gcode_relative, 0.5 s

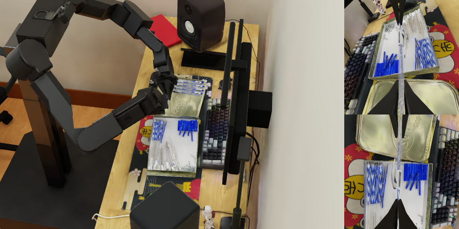R 471 -47 126, 29 35 -89, 92 15 36, 1. L 468 70 93, 31 -82 -48, -91 -11 -40, 8. Camera 788 -1496 1726, -13 66 -74, 98 19 0

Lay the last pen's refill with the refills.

T1 G91 G1 X-1.3 Y-22.6 Z31.6 A-6.4 B0.0 C0.2 S0.0
T2 G91 G1 X-1.4 Y1.1 Z0.1 A-12.5 B0.1 C-0.2 S0.0
